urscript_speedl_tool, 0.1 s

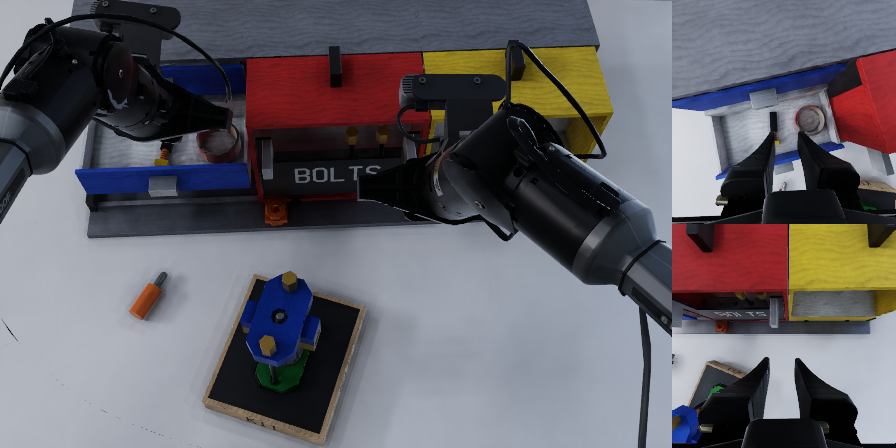R 98 591 358, -6 90 43, 100 5 4, 27. L -176 610 460, 7 89 44, 99 1 -17, 24. Camera 755, 0 88 48, 100 0 0

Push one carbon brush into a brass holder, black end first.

speedl(in_tool([0.000, 0.000, 0.000, 0.00, 0.00, 0.00]), a=5) # right
rq_move(186) # right
speedl(in_tool([-0.009, -0.013, 0.042, -0.02, -0.25, -0.04]), a=5) # left
rq_move(195) # left
